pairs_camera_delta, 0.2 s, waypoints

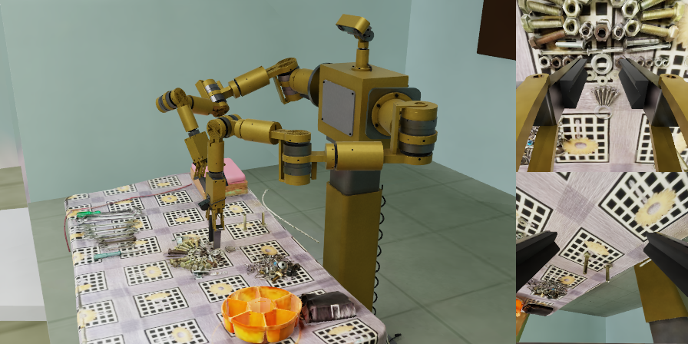R -145 73 2030, 38 92 9, 51 -29 81, 89. L -141 223 1790, -4 94 34, -36 -33 87, 37. Camera 867, 0 -94 -34

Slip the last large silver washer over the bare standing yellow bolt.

R: position x=+0 y=+1 z=+1 rotation rx=+0.0 ry=+0.0 rz=-0.1 grip=+2 | L: position x=+0 y=+17 z=+4 rotation rx=-0.1 ry=-0.1 rz=-0.7 grip=+2
